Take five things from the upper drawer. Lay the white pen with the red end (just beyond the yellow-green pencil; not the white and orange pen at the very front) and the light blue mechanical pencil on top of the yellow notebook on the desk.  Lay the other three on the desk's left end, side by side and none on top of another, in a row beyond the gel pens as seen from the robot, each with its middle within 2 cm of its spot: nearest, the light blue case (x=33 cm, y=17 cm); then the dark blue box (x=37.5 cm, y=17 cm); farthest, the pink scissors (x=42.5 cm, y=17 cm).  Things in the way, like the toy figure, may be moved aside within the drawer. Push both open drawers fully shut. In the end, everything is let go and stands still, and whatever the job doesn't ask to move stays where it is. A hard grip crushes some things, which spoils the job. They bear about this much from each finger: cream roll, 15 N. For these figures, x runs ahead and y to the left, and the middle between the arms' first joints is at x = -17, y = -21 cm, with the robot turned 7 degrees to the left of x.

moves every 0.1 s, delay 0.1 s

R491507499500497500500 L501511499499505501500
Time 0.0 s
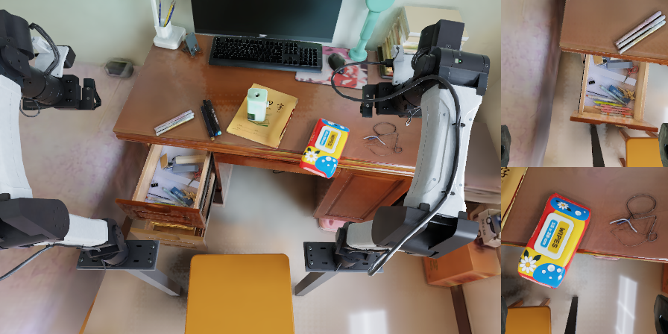C560 R577632364505588548600496497098 L399630371499587549600503498098

R483514499500495501500 L503523498498510502500
R475519498501493501500 L505530497498515503500
R473519498502492501500 L507528496499518503500
R472518497502493502460 L508526495500520503460
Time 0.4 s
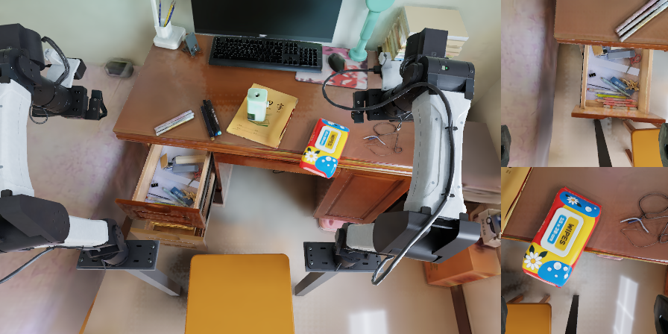C560 R571638364500588547600497505098 L400641370501590544599504488098

R473519497502493502460 L507527496500521503460
R472520497501493502460 L507528496500521503478
R472520496501493502473 L507527497501521502500
R473519497501493502485 L507527497501521502500
